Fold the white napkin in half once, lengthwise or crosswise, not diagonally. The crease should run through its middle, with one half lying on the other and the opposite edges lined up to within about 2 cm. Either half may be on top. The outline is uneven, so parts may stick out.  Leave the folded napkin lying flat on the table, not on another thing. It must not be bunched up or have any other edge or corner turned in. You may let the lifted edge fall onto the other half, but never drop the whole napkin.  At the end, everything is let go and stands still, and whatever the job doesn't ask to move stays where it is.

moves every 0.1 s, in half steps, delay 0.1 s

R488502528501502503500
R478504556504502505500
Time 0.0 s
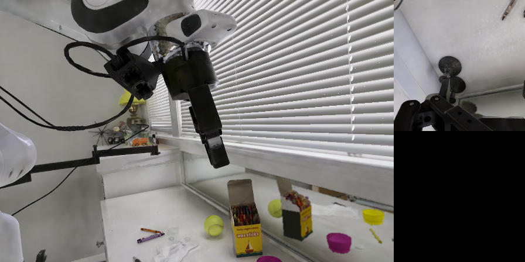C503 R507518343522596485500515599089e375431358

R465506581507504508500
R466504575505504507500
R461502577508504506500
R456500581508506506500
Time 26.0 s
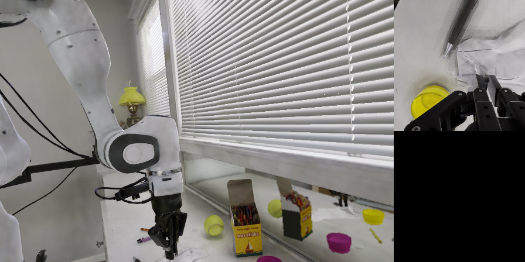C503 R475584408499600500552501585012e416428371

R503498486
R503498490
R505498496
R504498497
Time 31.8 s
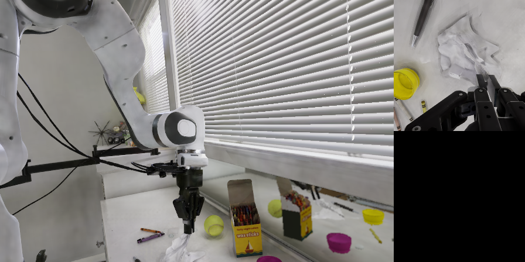C503 R486577427490597479549523584011e432434376

R501506503495504504490
R503506504497502505490
R502506505
R500508504
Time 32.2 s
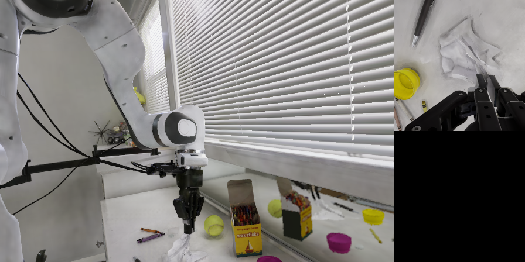C503 R486577426490597479550523583011e432434376

R500508504
R500508504
R501508503
R501508503
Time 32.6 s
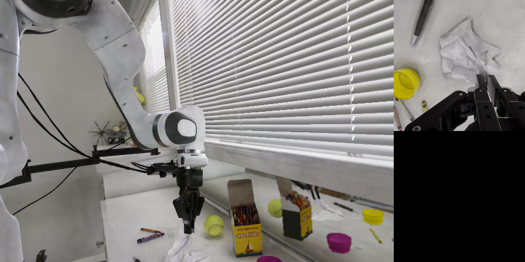C503 R486577426490597479550524583011e432434376

R502506505
R501506503
R501504503
R501504503
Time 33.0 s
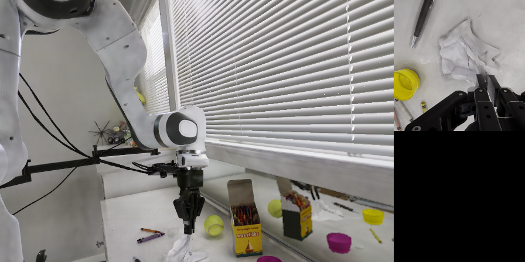C503 R486577427489597479550524583011e433434376

hold
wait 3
R501504503
hold
hold
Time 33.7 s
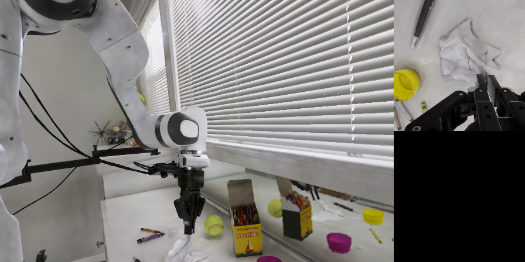C503 R486578427488597478550525583011e434435376

hold
hold
hold
hold
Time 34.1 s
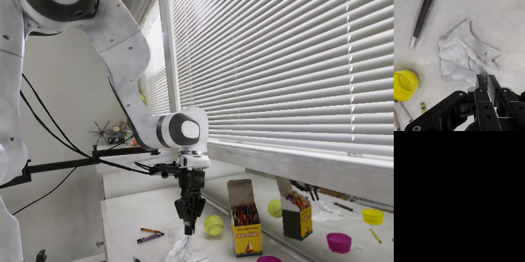C503 R486578427487597478550526583011e434435377

hold
hold
hold
hold
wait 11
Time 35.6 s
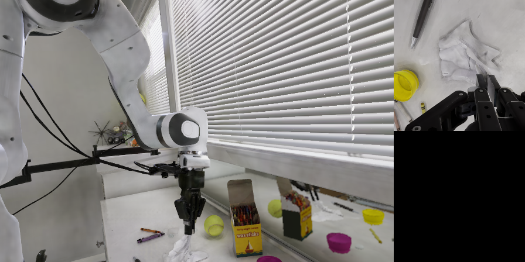C503 R486578427487597478550526583011e434435377

hold
hold
hold
hold
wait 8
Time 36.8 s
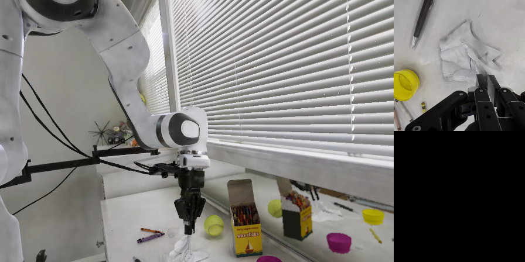C503 R486578427487597478550526583011e434435376

hold
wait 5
R504512506495500502490
R505522512488500505490
R507530517485500508490
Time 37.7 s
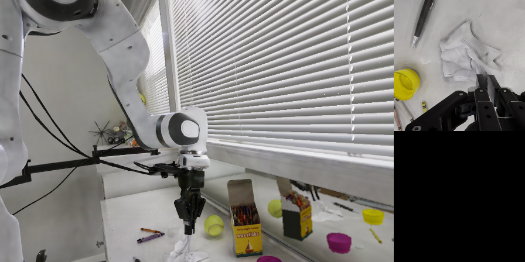C503 R486578426488596476550527583011e435435377

R509538527486502511490
R509538531488502510490
R510536528492502507490
R510528523495502506515
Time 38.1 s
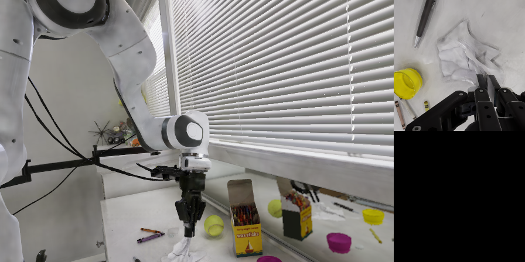C503 R486580427485594470549533581010e439438378

R512522520495502504515
R512516520499502502525
R513514523502500501516
R510498523505498498514
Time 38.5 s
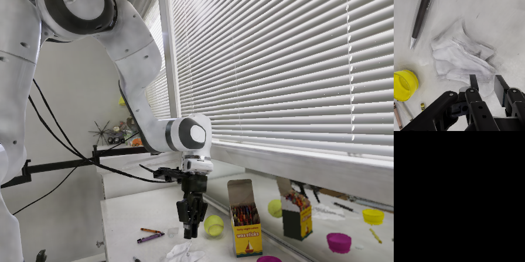C503 R487581429484594470549534580032e441440379

R510482525508496497506
R505450543517492493505
R500418561525486490500
R493416580530486490500
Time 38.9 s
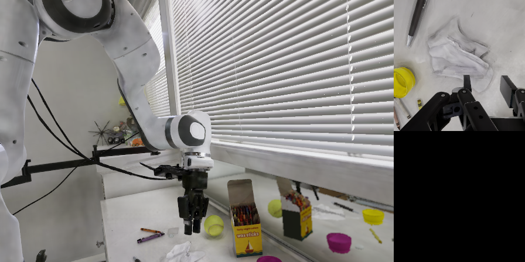C503 R488578432487595472548530582042e439438379

R486428585530486490500
R485450578527486491500
R487478579525488495500
R490498576524488497500
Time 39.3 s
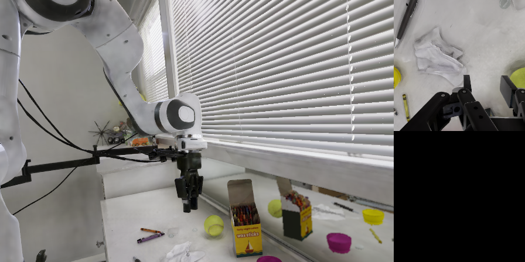C503 R488567443495598483544517588042e431434378

R493508575521490498500
R494512569521492499500
R493514557517494502500
R496518552514494503500
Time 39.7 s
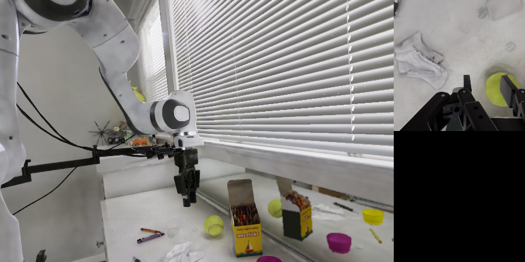C503 R487566452500600491540508591042e429434378

R498520548513494505500
R499522546512494504500
R501522546512496504500
R502520544512496504500
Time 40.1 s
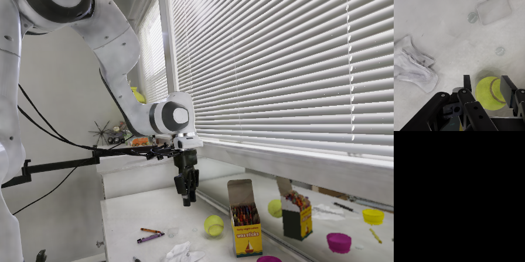C503 R487567455501600495539505592042e430434379

R505520543510496503500
R507518544511494501500
R506516541510496503500
R507514535508496502500
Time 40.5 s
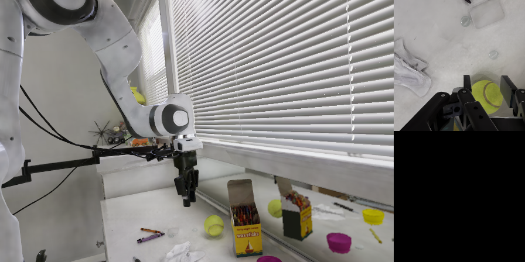C503 R487568458501600497538502593042e431435379

R508514529505496503500
R507512526505496503500
R507512526505496503500
R507512526505496503500
R507512526505496503500
R507512526505496503500
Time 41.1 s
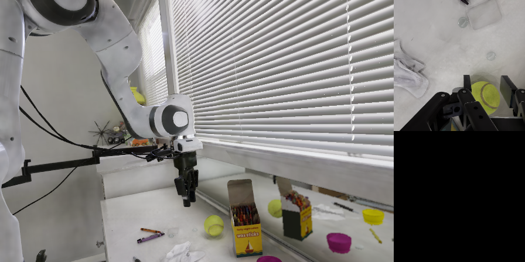C503 R487568459501600498537501593042e432435380

R507512522
R506510514
R504506509
hold
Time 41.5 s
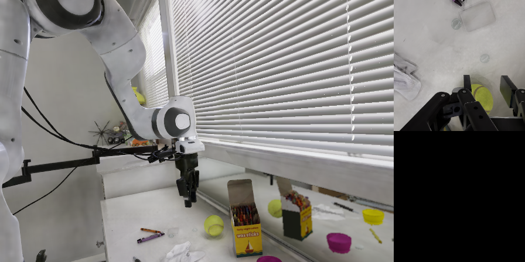C503 R488570462500600500536500593042e434436381

hold
R498496499
R497494496
R497494496
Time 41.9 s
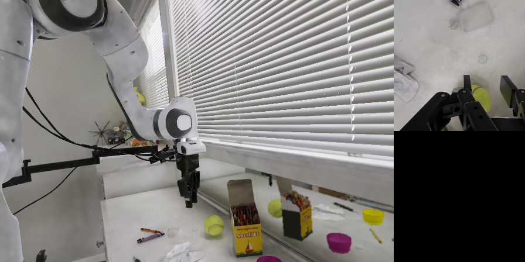C503 R488570462500600501535499593042e435437381

R498494495
R498494495
R498494495
R498494495
R498494495
R497494496
R497494496
R497494496
R497494496
R497494496
R498524504
R498554513
R497572519
R500596518500502500494
R503610517500504500494
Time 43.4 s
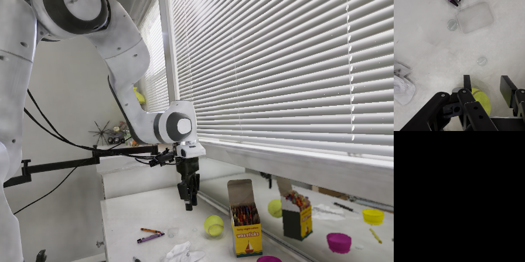C503 R488574463500600501535499594041e437438383

R505596516
R508584515
R508572515
R509556514
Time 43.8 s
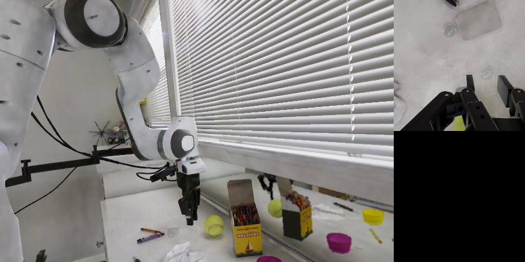C503 R487586464500600501536499593036e444444387

R505546512
R503534508
R503526504
R498520495
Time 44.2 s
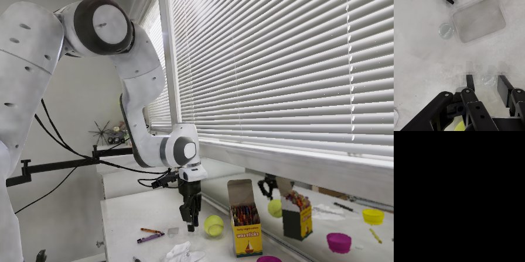C503 R487591464499600501536500593036e447446389

R495518484
R487518469
R481516454
R476512442
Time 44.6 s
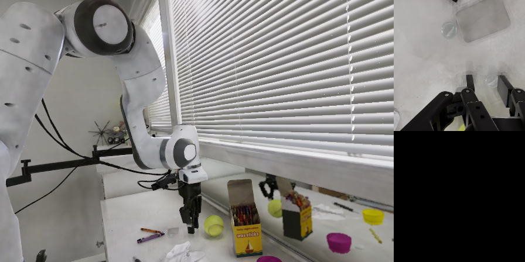C503 R487592463499600501536499593036e447446389

R470510431
R469510425
R469508425
R474506437
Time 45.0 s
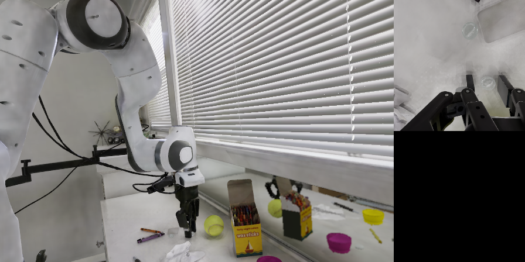C503 R485593456499600501537499593036e445444386

R481500450
R486498461
R488498471
R493478483
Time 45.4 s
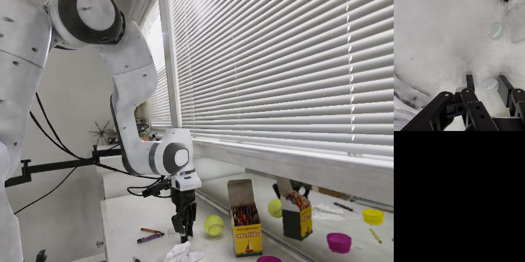C503 R482594450499600501538500593036e443442384

R497458492
R495452497500512500495
R487454495497530501495
R478464495496544503500
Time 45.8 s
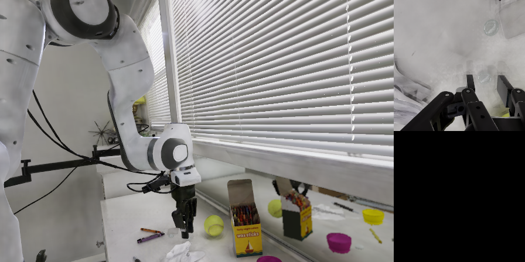C503 R483589451501600502540498592033e440440383

R471472496496552503500
R464480500496554503500
R461484502495556502500
R459488501495558502500
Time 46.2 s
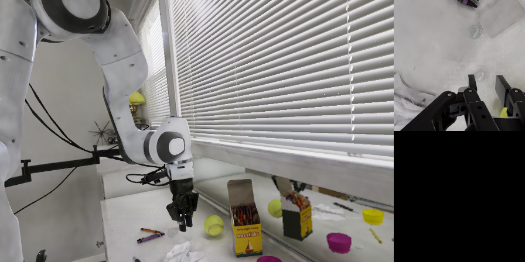C503 R482585453501600503561498580031e436438383

R462492500495558502500
R462494499495558502500
R462496499496558503500
R462498499496558503500
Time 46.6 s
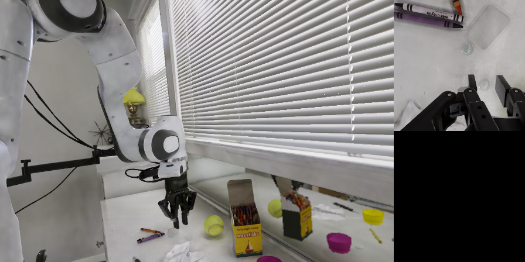C503 R477584455501600502580498560031e434437384

R464498500496558503500
R466500501495556502500
R467500499496550500500
R470500498496544500500
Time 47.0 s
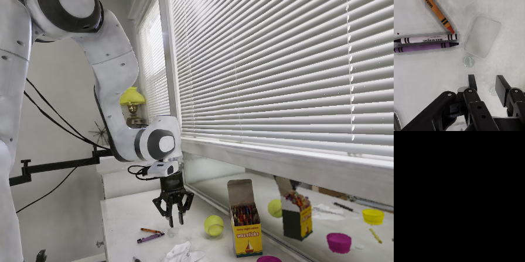C503 R474583457501600502593499536031e432436385

R471500496497540501500
R473502495497540501500
R473502495496540503500
R479502494497530501500
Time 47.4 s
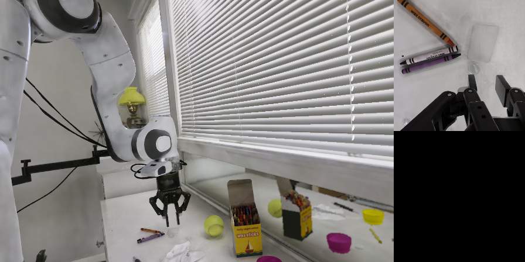C503 R471583459501600501598499517031e430436386

R484502492497520501500
R488502489497512501500
R489502490497508501500
R489500490
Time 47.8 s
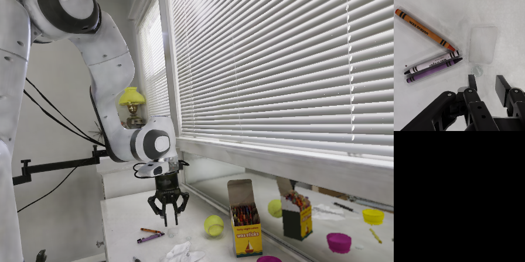C503 R470584459501600501600499509031e430436387

R488500489
R488500489
R488502489
R488502489
R488502489
R487502491
R487502491
R488500492
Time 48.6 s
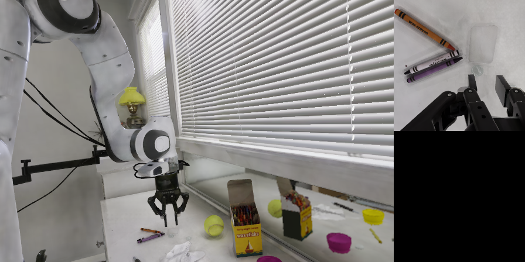C503 R470584459501600501600499508031e430436386

R492500494
R493498492
R493500492
R493500492
R493500492
R492500494
R492500494
R494500495
R494500495
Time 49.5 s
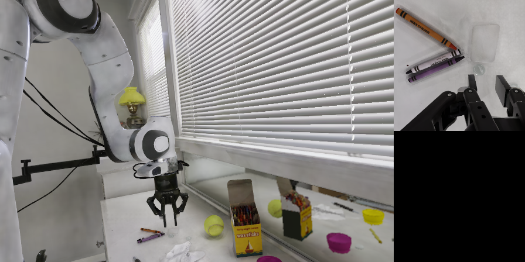C503 R469584459501600501600499507031e429436386

R496500495
R496500495
R495498497
R495498497
R496522500
R496544500
R497546501
R499552506
R503552508
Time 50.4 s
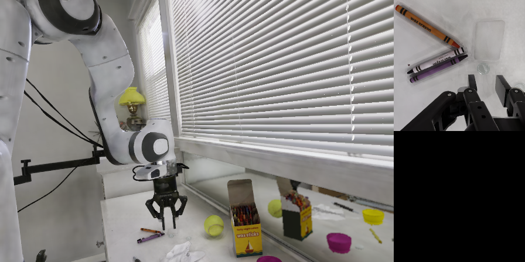C503 R468586457500600499600500506031e430437388

R506546510
R505540512e514522534
R507530513e506518532
R505524516
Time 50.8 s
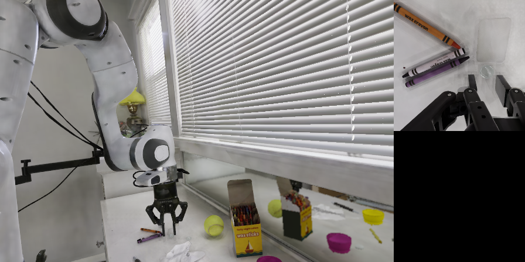C503 R468591457500600499600500505031e432439390

R503518517502496501469
R504516513502496501469
R507514513504496502472
R507514513504496502482
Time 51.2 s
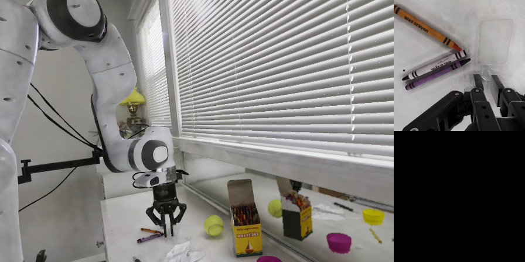C503 R467591457501600499600499505013e431439392

R507514513504496502493
R507514513
R508512506
R507508499
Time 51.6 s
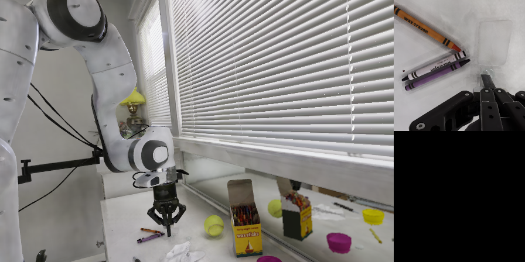C503 R468591457501600500600499505000e431439392

R507508490e496502507
R507506486e494500504
R504506479
R499506479
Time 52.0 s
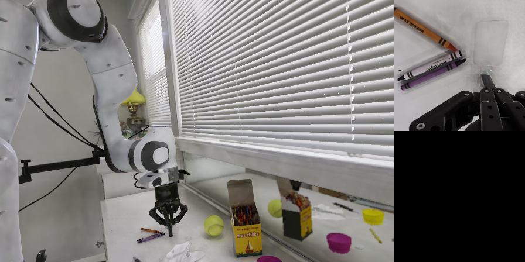C503 R469592457500600501600500506000e431439392

R498508474
R495512470
R494512472497498501530
R491514473497498501530
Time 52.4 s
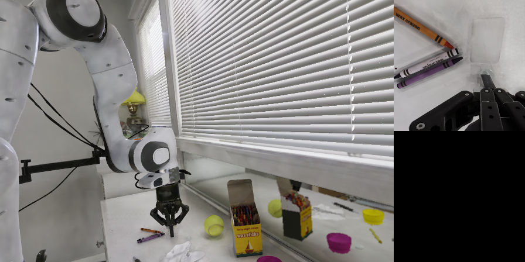C503 R470592457500600501600499506002e431439392

R490514475497498501531
R492514476497498501522
R493514478497498501512
R495512479
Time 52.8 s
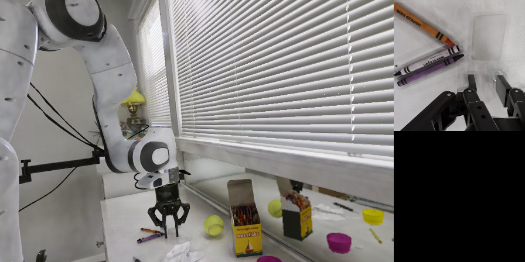C503 R470592456500600501600499506033e430439392

R494512481
R493512483
R491512482
R491512482
R491512482
R491512482
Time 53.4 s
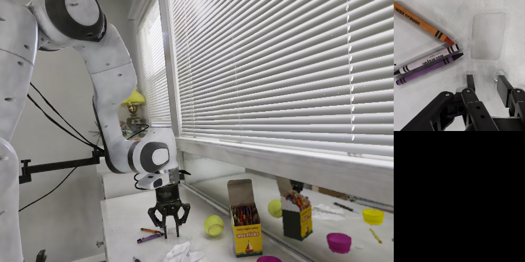C503 R470592455501600501600499506035e431439392

R491512482
R491512482
R491512482
R491512482
R491512482
R491512482
R491512482
R491512482
R491512482
R489510481
R485510481
R480510478
R474510476
R469510473
R463510472
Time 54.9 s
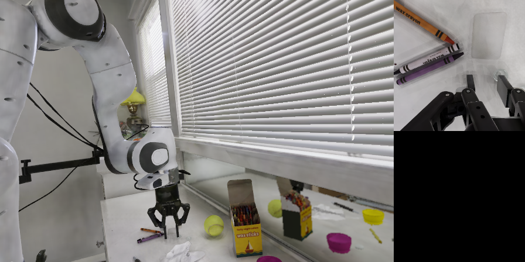C503 R470592455501600502600499507035e430439392

R461510471
R463510472
R465508475
R469508477e481494502
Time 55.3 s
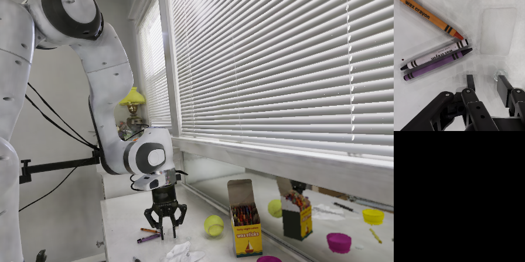C503 R467592454501600502600499508035e429438391

R474500480e479492498
R476492481
R480474483
R483456485
